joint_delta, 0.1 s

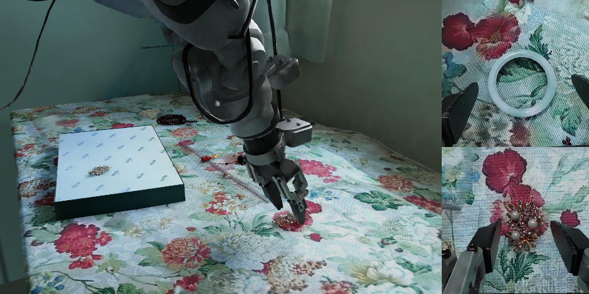R joints 36 43 -105 92 125 -18 26, 575 -253 23, 41 6 -91, 15 -99 0, 51. L joints -17 -60 77 -36 -59 24 47, 708 259 22, 27 -33 -91, -77 -64 0, 86. Camera 219 -740 367, 41 84 -37, 90 -44 0

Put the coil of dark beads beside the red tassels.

R559472508547522460529499 L460566486379481582445499
